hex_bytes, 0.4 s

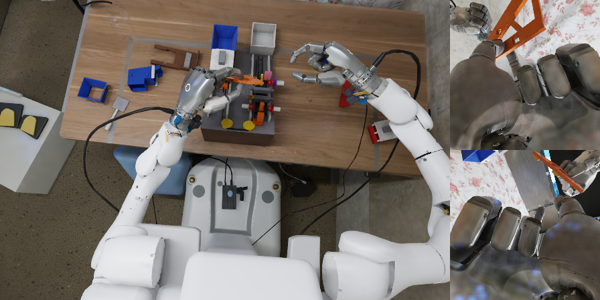R 173 638 340, -92 38 -9, 20 26 -94, 20, tips -59 -146 235, -56 -174 235, -29 -143 139, -8 -144 134, 11 -149 126. L 46 654 313, 89 29 36, -14 -58 81, 4, tips -57 160 216, -58 172 217, -33 153 124, -12 156 120, 8 161 112. Camera 1037, 0 98 20, 100 0 0

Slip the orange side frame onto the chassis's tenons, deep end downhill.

7FE890876AF974F6B7B827F28188087F57E180A800800800800800800800800800800800800800800800FFF800800800800800800800800800800800800800800800
